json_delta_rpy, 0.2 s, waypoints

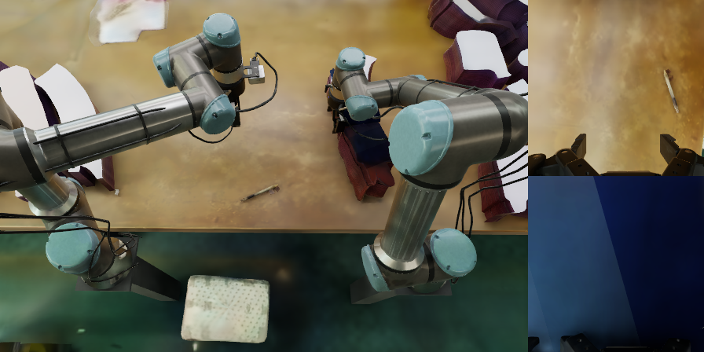R 495 -240 42, 0 0 -100, -99 -13 0, 87. L 393 81 242, 0 0 -100, -99 -12 0, 88. Camera -194 -20 1095, 41 2 -91, 1 -100 -1

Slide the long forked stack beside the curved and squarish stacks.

{"right": {"position": {"x": -6.1, "y": -24.3, "z": 0.0}, "rotation": {"roll": 0.1, "pitch": 0.0, "yaw": -0.1}, "grip": 0.99}, "left": {"rotation": {"roll": 0.0, "pitch": 0.0, "yaw": 0.1}}}
